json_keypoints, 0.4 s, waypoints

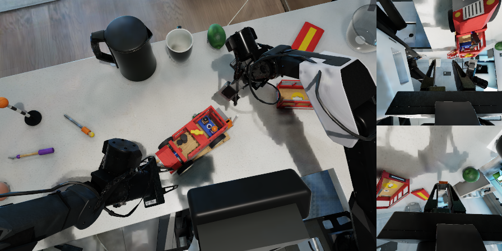R 500 -185 112, 44 -13 -89, 74 61 28, 19. L 215 84 183, 5 -68 -74, 100 7 1, 35. Camera 169 52 816, 26 -5 -96, -18 -98 0
{"right": {"points": [447.3, -169.1, 218.6, 485.4, -196.8, 106.5, 514.4, -173.1, 117.3]}, "left": {"points": [209.1, 164.6, 271.1, 242.5, 85.3, 183.0, 187.7, 81.7, 182.6]}}

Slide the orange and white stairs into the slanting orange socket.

{"right": {"points": [428.5, -146.6, 290.0, 472.5, -152.5, 178.1, 490.0, -148.1, 186.5]}, "left": {"points": [209.2, 164.5, 271.1, 242.9, 85.3, 183.0, 187.3, 81.6, 182.6]}}
